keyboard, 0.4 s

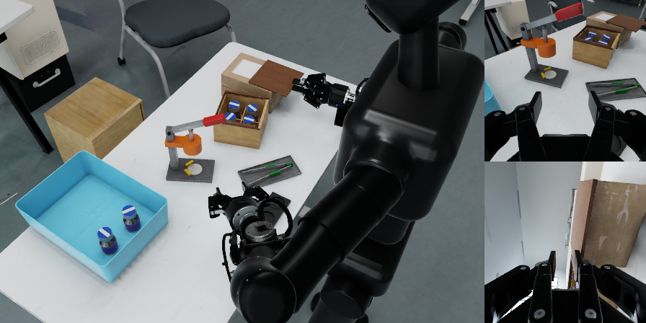R 181 949 1173, -92 0 38, 3 100 9, 27. L -20 888 700, -24 43 87, 97 0 26, 61. Camera 1068, 1 75 66, 100 -1 0

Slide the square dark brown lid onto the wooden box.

R> d1 f3 s1 e1 x1
